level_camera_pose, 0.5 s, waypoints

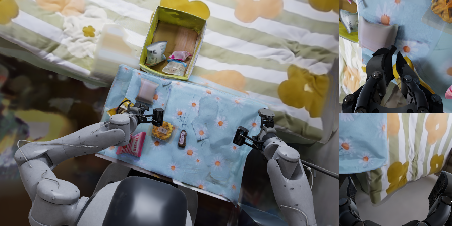R 344 1244 58, -11 80 59, 19 -56 80, 120. L -121 1360 117, 26 89 38, -8 41 -91, 0. Camera 1450, 0 100 7, 100 0 0
R586811264489580559519444580120 L470840279526589538492541409000

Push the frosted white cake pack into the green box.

R586811264489580559519444580121 L470857283527588538491542410000
